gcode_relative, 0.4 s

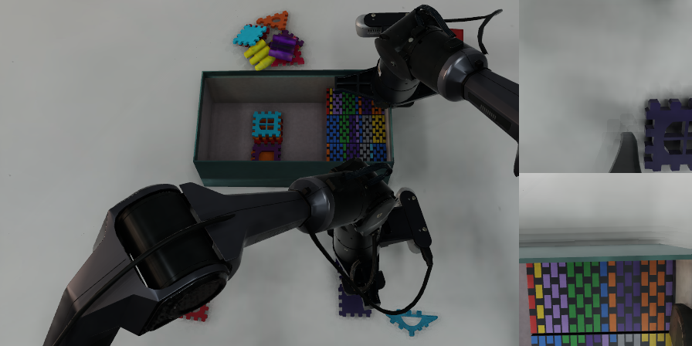R 448 -91 77, 24 0 -97, -1 -100 0, 2. L 204 -35 25, -9 -3 -100, -97 -22 10, 61. Camera -12 24 856, 40 9 -91, 3 -100 -8

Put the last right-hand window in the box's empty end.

T1 G91 G1 X0.0 Y0.0 Z0.0 A0.0 B0.0 C0.0 S0.0
T2 G91 G1 X0.6 Y0.0 Z-0.7 A0.0 B0.0 C0.0 S62.2
